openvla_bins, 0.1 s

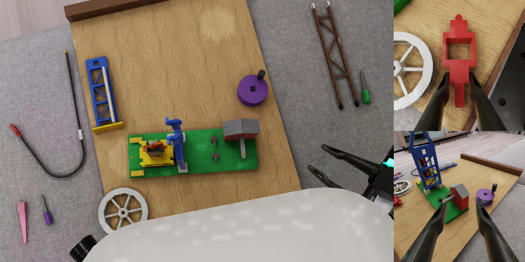R 188 44 632, -79 -50 36, 58 -80 16, 32. L -90 206 731, 46 -30 84, 70 70 -14, 20. Camera 781, 0 -20 -98

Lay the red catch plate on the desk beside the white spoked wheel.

128 128 128 128 128 128 219 128 128 128 128 128 128 0
